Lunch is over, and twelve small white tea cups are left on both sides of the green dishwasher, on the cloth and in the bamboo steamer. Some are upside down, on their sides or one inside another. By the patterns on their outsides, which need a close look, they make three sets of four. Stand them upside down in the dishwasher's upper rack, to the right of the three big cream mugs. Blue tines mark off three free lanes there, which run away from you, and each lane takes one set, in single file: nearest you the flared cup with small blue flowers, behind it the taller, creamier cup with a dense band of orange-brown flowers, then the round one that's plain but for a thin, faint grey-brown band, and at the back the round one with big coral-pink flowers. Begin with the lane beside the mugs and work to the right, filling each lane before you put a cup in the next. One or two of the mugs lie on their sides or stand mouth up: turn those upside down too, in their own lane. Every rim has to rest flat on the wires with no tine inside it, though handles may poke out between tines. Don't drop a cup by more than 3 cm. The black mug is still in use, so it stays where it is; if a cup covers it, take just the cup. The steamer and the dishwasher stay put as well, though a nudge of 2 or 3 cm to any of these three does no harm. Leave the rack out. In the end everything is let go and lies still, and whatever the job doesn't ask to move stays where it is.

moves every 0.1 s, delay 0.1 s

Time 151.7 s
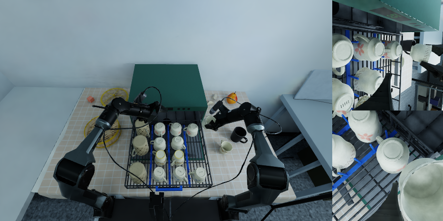C552 R556667361449581531563510577069 L497646359579555528553416515074

R428451462504490530490 L467476479464475469500
R428449463503490532490 L468478481465475468500
R428446466501490534490 L473486483466478469500
R429443470500490536490 L477492485466481469500
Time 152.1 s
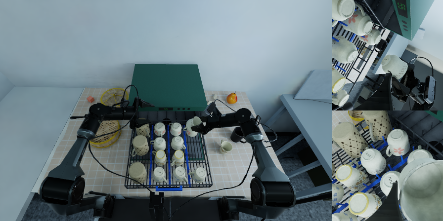C552 R533653350424559526549526583069 L486637355585538537512419557074

R428445485496492537490 L483497488472486475500
R427448498492493537490 L488498489479490481500
R430464515488496533490 L493500492488495489500
R435479528485498528490 L497501494494499494500
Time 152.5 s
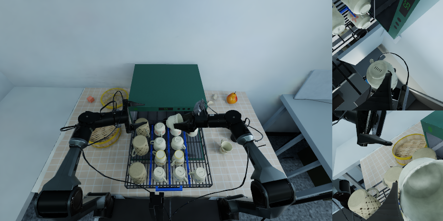C552 R509640347405528515528548583069 L480636352586528542485435574074

R450489528488500520490 L500503496497501498500
R463494523491501513490 L500503497497502499500
R479492513497500508490 L500503497497502499500
R490489506500500506490 L500503497498502499500
